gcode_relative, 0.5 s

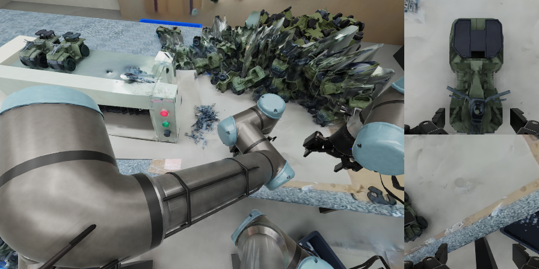R 300 -425 241, 0 0 -100, -58 -81 0, 88. L 413 -247 77, 0 0 -100, 0 -100 0, 88. Camera 89 -30 753, 54 -5 -84, -5 -100 3

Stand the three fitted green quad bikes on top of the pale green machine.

T2 G91 G1 X1.5 Y-0.1 Z-12.7
